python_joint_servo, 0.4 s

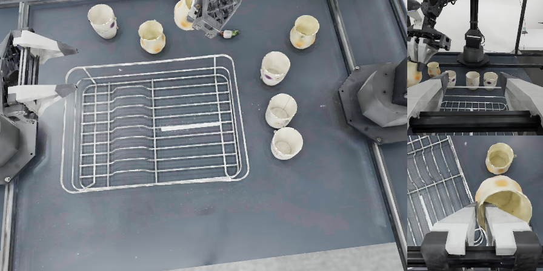R joints -22 -1 15 1 39 0, 161 -25 217, 18 56 -81, 94 -34 -3, 6. L joints 0 -55 68 0 -14 0, 3 180 312, 0 -100 3, -100 0 2, 62. Camera -298 -9 794, 33 -2 -94, -11 -99 -2
right.servo_j([-0.392, -0.016, 0.263, 0.021, 0.675, 0.004])
right.gripper.move(0.006)
left.servo_j([-0.005, -0.956, 1.180, 0.007, -0.247, -0.005])
left.gripper.move(0.062)

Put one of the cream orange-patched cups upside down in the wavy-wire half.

right.servo_j([-0.300, -0.257, 0.623, 0.050, 0.213, -0.024])
right.gripper.move(0.000)
